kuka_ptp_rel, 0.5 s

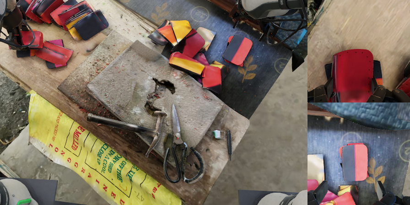R joints -2 17 10 -124 -5 140 40, 555 -302 124, -1 -1 -100, -48 -88 1, 88. L joints 5 27 1 -128 -2 154 -86, 540 446 27, 0 0 -100, 100 6 0, 69. Camera -1 1 876, 37 -2 -93, 5 -100 4

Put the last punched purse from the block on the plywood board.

R: GRIP(88.5)
L: PTP_REL {A1 -0.26, A2 -0.07, A3 0.23, A4 -0.07, A5 -0.19, A6 0.02, A7 0.10}
L: GRIP(45.7)
